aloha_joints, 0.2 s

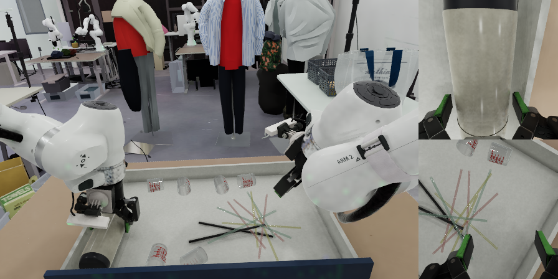R joints 19 -17 3 -156 2 171 -17, 483 -221 129, 50 20 -84, 59 -79 17, 81. L joints -15 -2 -8 -138 11 132 149, 442 249 42, 0 17 -99, 0 99 17, 81. Camera -97 -48 556, 89 4 -45, 1 -100 -7
[-0.262, -0.028, -0.131, -2.402, 0.196, 2.300, 2.602, 1.00, 0.338, -0.300, 0.053, -2.719, 0.032, 2.991, -0.300, 1.00]

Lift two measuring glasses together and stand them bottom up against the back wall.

[-0.262, -0.032, -0.130, -2.405, 0.195, 2.301, 2.603, 1.00, 0.338, -0.300, 0.053, -2.719, 0.032, 2.991, -0.300, 1.00]
